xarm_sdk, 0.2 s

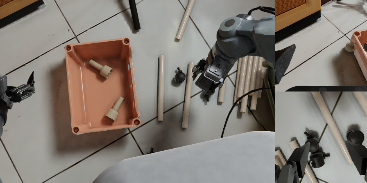R 302 -227 110, -15 15 -98, 70 71 0, 59. L 430 321 253, 79 -24 -57, -30 -95 -2, 101. Camera 108 32 1209, 19 -4 -98, -21 -98 0
right.set_servo_cartesian([301.8, -227.3, 110.1, 179.8, -12.5, 135.6])
right.set_gripper_position(494)
left.set_servo_cartesian([430.0, 321.2, 253.4, -178.2, -55.3, -18.8])
left.set_gripper_position(850)

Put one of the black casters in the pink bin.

right.set_servo_cartesian([297.6, -270.5, 80.7, 180.5, -12.2, 135.1])
right.set_gripper_position(502)
